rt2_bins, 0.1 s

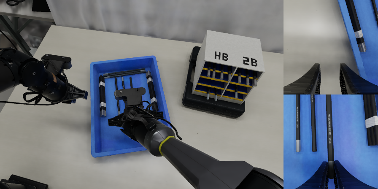R 316 38 64, 42 17 -89, 38 -93 0, 7. L 295 244 137, 21 -1 -98, 9 -100 3, 25. Camera 82 -42 654, 47 12 -87, 24 -97 0

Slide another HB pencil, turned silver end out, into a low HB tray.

0 121 111 133 127 130 119 255 136 108 123 129 131 138 189
